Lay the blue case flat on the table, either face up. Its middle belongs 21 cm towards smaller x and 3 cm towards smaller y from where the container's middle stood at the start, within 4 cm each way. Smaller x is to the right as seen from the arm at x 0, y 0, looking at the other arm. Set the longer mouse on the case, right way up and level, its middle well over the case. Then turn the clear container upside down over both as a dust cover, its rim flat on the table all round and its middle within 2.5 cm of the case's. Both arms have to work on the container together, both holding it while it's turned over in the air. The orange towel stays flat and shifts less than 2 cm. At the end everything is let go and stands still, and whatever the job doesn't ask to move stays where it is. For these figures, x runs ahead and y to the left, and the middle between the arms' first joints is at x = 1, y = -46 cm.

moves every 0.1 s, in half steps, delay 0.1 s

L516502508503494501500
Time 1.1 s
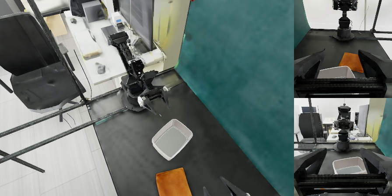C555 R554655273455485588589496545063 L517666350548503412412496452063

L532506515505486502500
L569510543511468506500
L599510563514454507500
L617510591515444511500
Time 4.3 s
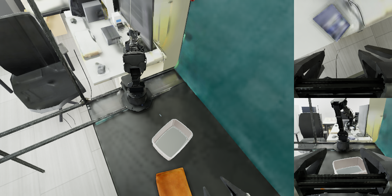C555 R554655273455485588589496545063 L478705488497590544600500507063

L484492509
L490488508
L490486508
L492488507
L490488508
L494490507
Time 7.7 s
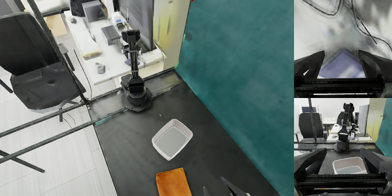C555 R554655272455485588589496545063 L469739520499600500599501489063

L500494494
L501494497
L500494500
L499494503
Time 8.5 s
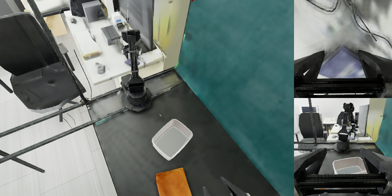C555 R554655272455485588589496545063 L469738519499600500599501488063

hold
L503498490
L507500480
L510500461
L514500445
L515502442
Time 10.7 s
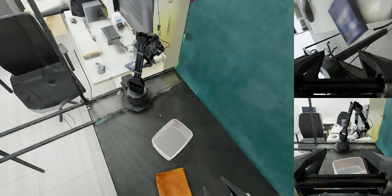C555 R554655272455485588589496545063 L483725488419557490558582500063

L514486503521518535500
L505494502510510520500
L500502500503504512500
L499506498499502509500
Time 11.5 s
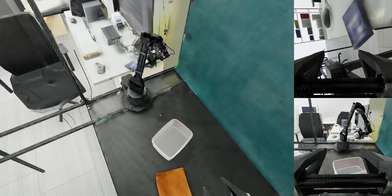C555 R554655272455485588589496545063 L485722489409542503542591506063

hold
hold
hold
hold
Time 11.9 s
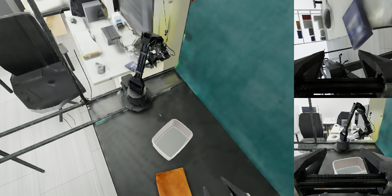C555 R554655272455485588589496545063 L486722488409541504541591506063

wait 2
L495508498
L490516497
L484538493
L479554491
L483566494
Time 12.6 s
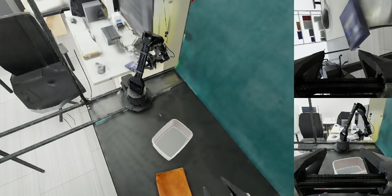C555 R554655272455485588589496545063 L485727488409540505541591506063

L486570497
L469552498
L449532497
L443516497
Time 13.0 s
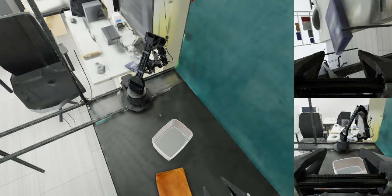C555 R554655272455485588589496545063 L482737487409540506541591506063

L445508497
L462504496
L471500497
L483498496
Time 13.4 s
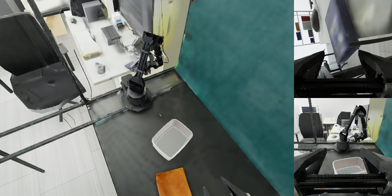C555 R554655272455485588589496545063 L474739487408540505540591506063

L490498497
L493498499
L495498498
L495496498499496498460
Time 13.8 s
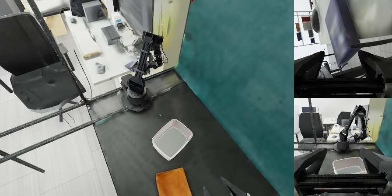C555 R554655272455485588589496545063 L473739487408540505540591505063

L495496498499496498460
L495498498499496498460
L498498501500498500470
L498502501499498498479
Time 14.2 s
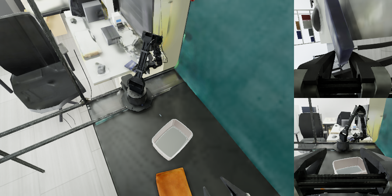C555 R554655272455485588589496545063 L472738486408540504540592506022

L498502501499500498479
L498502501499500498479
hold
hold
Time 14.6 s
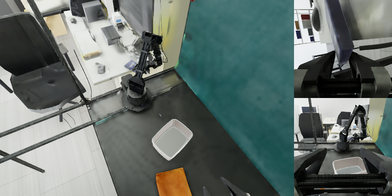C555 R554655272455485588589496545063 L472738486408540504540591506022

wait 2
L500484500
L500464500
L504418498
L507380497503504501490
L537362479502516495483
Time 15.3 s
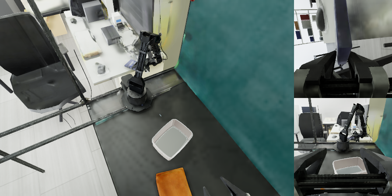C555 R554655272455485588589496545063 L472727487409542503542591505018

L562358462501528491483
L599378447497548488483
L614396436495560487490
L631424434493574488490
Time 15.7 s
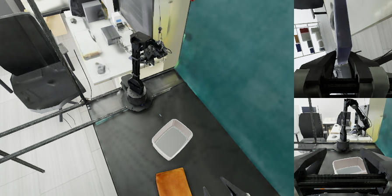C555 R554655272455485588589496545063 L483707480415549519548587494018

L640442435494582491490
L642460429495586493490
L640470424496588495490
L629478413495588498490
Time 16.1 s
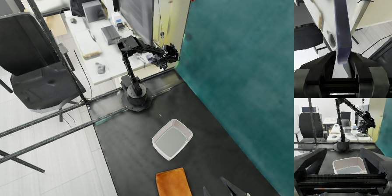C555 R554655272455485588589496545063 L507697468438556555545583466018

L623480405496588500490
L613484390496588500490
L605488380497588499490
L590490366496590502490
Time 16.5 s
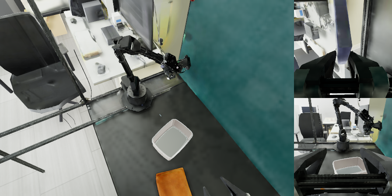C555 R554655272455485588589496545063 L528694450475560576522580444018

L578492356498590501490
L559492349498590501490
L546492343499590503490
L527492338499590503490
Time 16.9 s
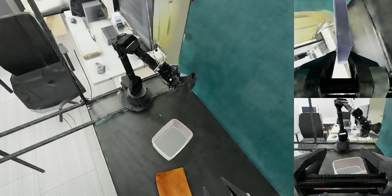C555 R554655272455485588589496545063 L540693425517563576488578438018

L514492332501590502490
L495492329500590500490
L483490326500588500490
L466490326499586498490
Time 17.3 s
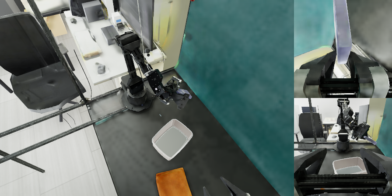C555 R554655272455485588589496545063 L541693397552565555455576453018

L455490326499586498490
L438490331499584498490
L427490335499580498490
L418492339498576496490
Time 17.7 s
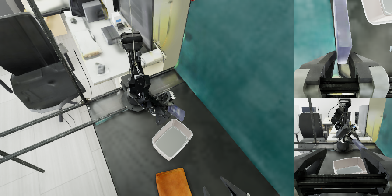C555 R554655272455485588589496545063 L532692370572566522437575481018

L409494340498572494490
L402498343498568494490
L397502347497564493490
L388518358497560493490
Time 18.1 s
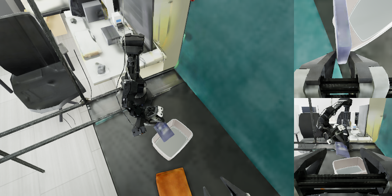C555 R554655272455485588589496545063 L516693345575565490436576508018

L379530368497556493490
L393562397496546495490
L409590420496536495490
L446600451497522497490
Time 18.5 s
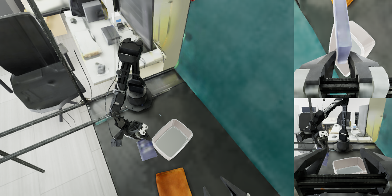C555 R554655272455485588589496545063 L499701325571563467443578526018

L472604479498510496490
L486590493499506498490
L491576495
L489552494
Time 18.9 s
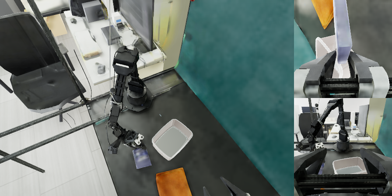C555 R554655272455485588589496545063 L495718321569562463444578528018

L490538496
L492518497
L493508499
L490504497
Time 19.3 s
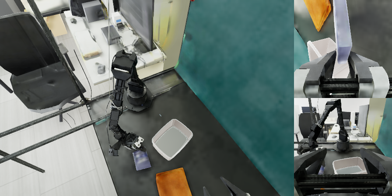C555 R554655272455485588589496545063 L494724321569562462445578529018

L490504497
L490502497
L490500497
L492498497
L495500498
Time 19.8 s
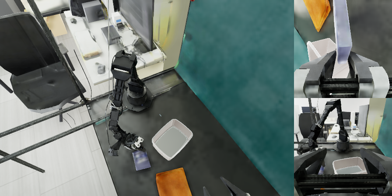C555 R554655272455485588589496545063 L494724321569562462445579529018

hold
hold
hold
hold
L500500500500500500514
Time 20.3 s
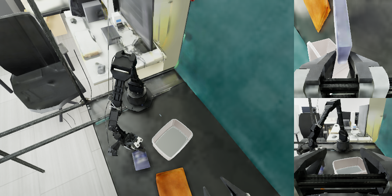C555 R554655272455485588589496545063 L493725321569562462446579529018

L500502500
L499510498500500500516
L502520499500498500507
L499522498500500500520
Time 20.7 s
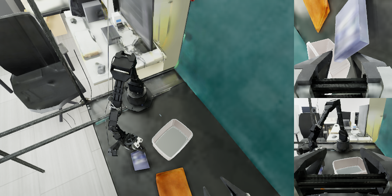C555 R554655272455485588589496545063 L493726321569561462446579529034

L500522500500500500517
L493514503500500500509
L486506508
L476502514
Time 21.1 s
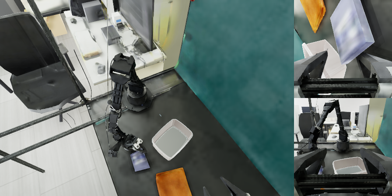C555 R554655272455485588589496545063 L492728321569561461446579528052

L471504520
L465500525
L462498528
L464482528
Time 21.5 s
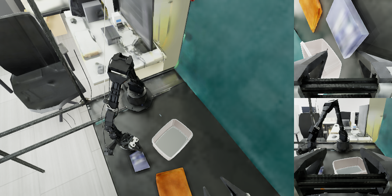C555 R554655272455485588589496545063 L487729323569561461446579529052

L467466526
L480448521
L489440515
L495458509
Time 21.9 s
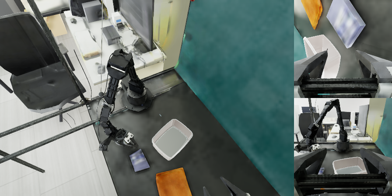C555 R554655272455485588589496545063 L482723327569561462447579529052

L497478503
L497492499
L497492497
L497492497
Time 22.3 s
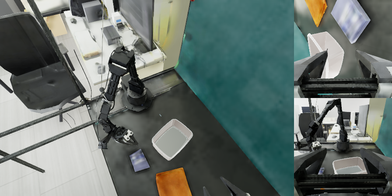C555 R554655272455485588589496545063 L482720328570561462446579529052

L498494496
L499496498
hold
hold
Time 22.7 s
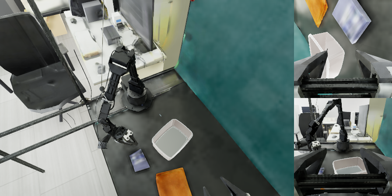C555 R554655272455485588589496545063 L481719328569561462446579529052

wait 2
L500478504500500500511
L499458509500500500511
L464434534492514518506
L430422556484530535500
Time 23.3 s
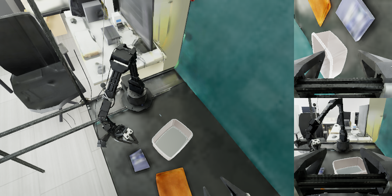C555 R554655272455485588589496545063 L480712329567563460444578529062

L398432584486544555500
L388452606493552568500
L393466623510552572500
L400474636523552568500
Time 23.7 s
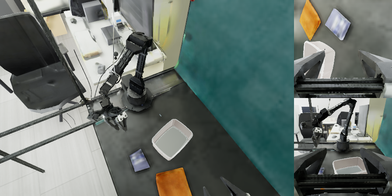C555 R554655272455485588589496545063 L461699346523577441429555544062

L408480645540552555500
L413484652550554542500
L419490658552562522500
L422488659551568508500
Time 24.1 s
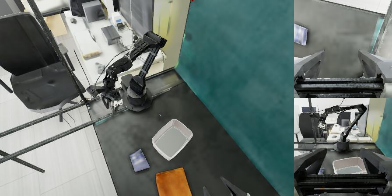C555 R554655272455485588589496545063 L447693373482591462440521577062

L428490663539580495500
L435496664529590486500
L443504663517596482500
L450514658510598481500
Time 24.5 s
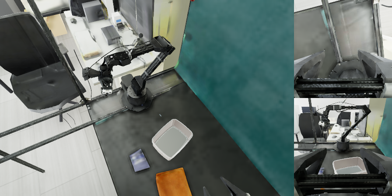C555 R554655272455485588589496545063 L437691398474596488481507598062

L452528658503600481500
L451536656499600481500
L447546656495594483500
L443552657493590483500
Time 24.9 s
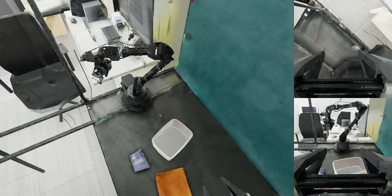C555 R554655272455485588589496545063 L430695426482598503543506590062

L439558654492582486500
L439560654490576487500
L443564653491572489500
L450566654492568490500
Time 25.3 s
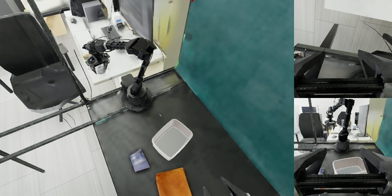C555 R554655272455485588589496545063 L420704453492600504582505556062

L461568654492562490500
L470570655493560492500
L478574626495544493500
L481576596498530494500
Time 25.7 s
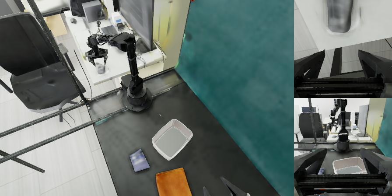C555 R554655272455485588589496545063 L414715479498600500598502521062

L481562555498514496500
L482550531
L491528515
L497514508
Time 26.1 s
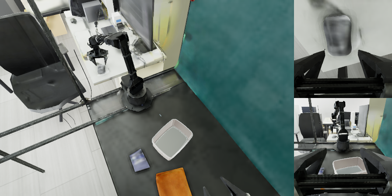C555 R554655272455485588589496545063 L411725488500600499599500512062

L499506507
L498504505
L500506504
L500504504
L500502504
L502502504
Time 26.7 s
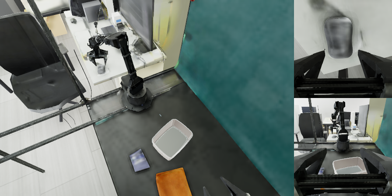C555 R554655272455485588589496545063 L410726489500600499599500511062

hold
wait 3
L496508500503496501500
L493516499503492503500
L490528497504490505500
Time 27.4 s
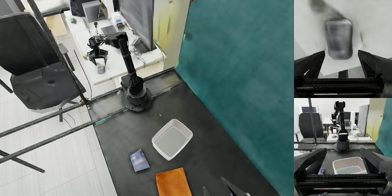C555 R554655272455485588589496545063 L410726490499600501599501512062

L493538492501488502500
L497536488500490500500
L499528487497494499500
L498518486
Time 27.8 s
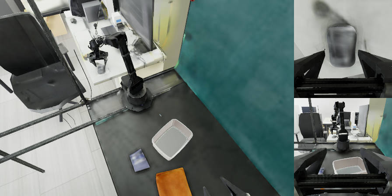C555 R554655272455485588589496545063 L409731491496600503599503516062

L501510487
L501506487
L501506487
L501506487
L501506487
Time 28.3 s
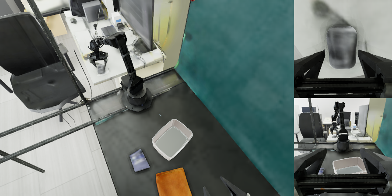C555 R554655272455485588589496545063 L409732491497600502599503516062

L500504489
L498504490
L498500494
hold
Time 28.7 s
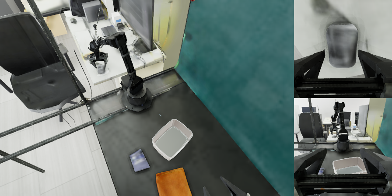C555 R554655272455485588589496545063 L409732490497600502598502517062

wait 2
L502504499
L502508499499498498500
L500512500
L502514499498500496500
L502514499
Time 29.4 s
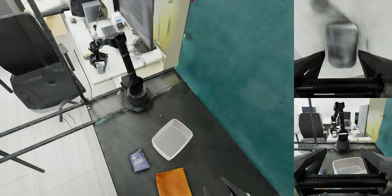C555 R554655272455485588589496545063 L409734489498600501598502518062

L502514499
L500514500499500498500
L500516500
L500514500
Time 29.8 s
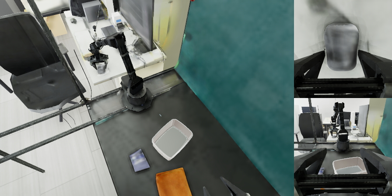C555 R554655272455485588589496545063 L409737489499600500598501518062

L498512501
L501506502
hold
hold
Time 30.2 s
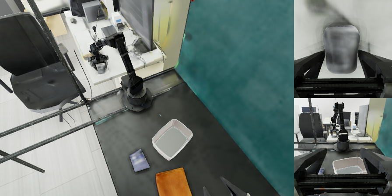C555 R554655272455485588589496545063 L409738489499600500598501518062

hold
L501502502499502498460
L501502502499502498460
L500502500499500498460
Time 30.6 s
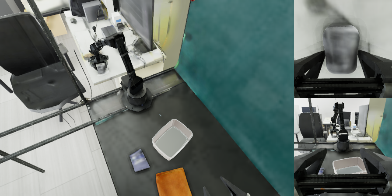C555 R554655272455485588589496545063 L409738489499600500598501518061

L499500503500500500460
L500502500500500500460
L499482503
L500462500
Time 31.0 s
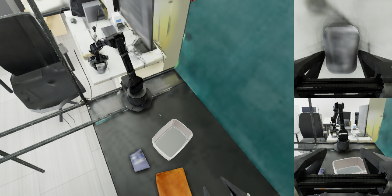C555 R554655272455485588589496545063 L409738489500600500598500518061

L498414496
L495366493504496505490
L497352450508482510490
L507364405509468511490
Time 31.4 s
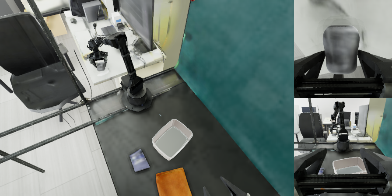C555 R554655272455485588589496545063 L411726486502600498598499519061

L523394365508456510490
L537418351508450510490
L556436350508446510490
L567446352506444509490
